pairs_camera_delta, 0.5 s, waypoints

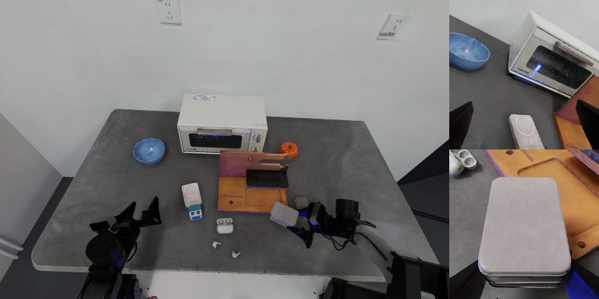R 241 253 786, -73 6 68, 49 -65 58, 59. L -243 162 669, 16 -64 75, 88 -25 -40, 88. Camera 812, 3 -64 -77

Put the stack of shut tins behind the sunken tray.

R: position x=-14 y=-3 z=+14 rotation rx=+1.4 ry=+2.0 rz=+1.7 grip=-41 | L: position x=+0 y=+0 z=+0
